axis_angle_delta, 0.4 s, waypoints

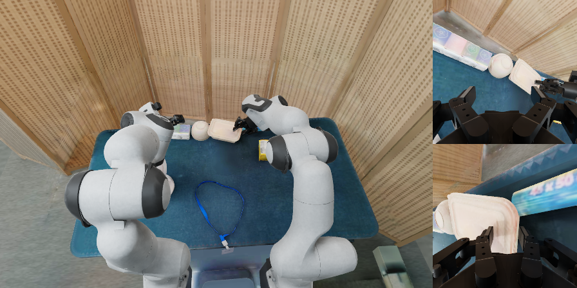R 702 -69 62, 11 56 -82, -16 -80 -57, 40. L 578 238 261, 56 -35 -75, 19 -83 53, 85. Camera -176 32 1198, 57 1 -82, 1 -100 -1

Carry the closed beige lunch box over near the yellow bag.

right position: -0.1 0.0 0.0; rotation: -0.77 0.58 0.25 0.1; gripper: 0.0
left position: 0.0 0.0 0.0
